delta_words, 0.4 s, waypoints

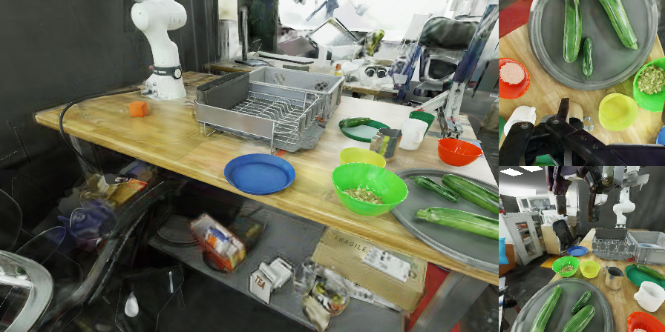R 492 69 524, -8 99 -7, -83 -11 -54, 88. Camera 407, 1 54 84, 100 -2 0

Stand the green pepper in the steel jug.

R left 12 down 20 away 40 tipaway 1 cw 4 close 38
